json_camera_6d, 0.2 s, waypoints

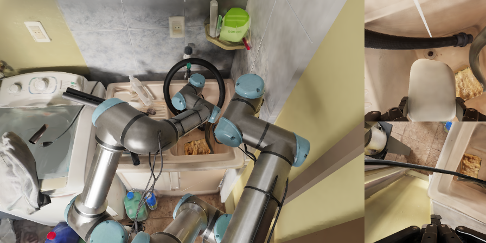R 238 58 845, 19 50 85, -38 -76 53, 0. L 28 -19 1283, -14 57 81, 96 26 -2, 70. Camera 1067, 0 -57 -82
{"right": {"position": [0.238, 0.058, 0.845], "rotation": [-0.903, 0.428, -0.045, -0.385, -0.756, 0.529], "gripper": 0.000}, "left": {"position": [0.028, -0.019, 1.283], "rotation": [0.221, -0.779, 0.586, 0.965, 0.263, -0.015], "gripper": 0.070}}

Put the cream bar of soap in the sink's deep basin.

{"right": {"position": [0.238, 0.058, 0.845], "rotation": [-0.903, 0.428, -0.045, -0.385, -0.756, 0.529], "gripper": 0.000}, "left": {"position": [0.034, 0.041, 1.379], "rotation": [0.204, -0.783, 0.588, 0.969, 0.247, -0.006], "gripper": 0.029}}
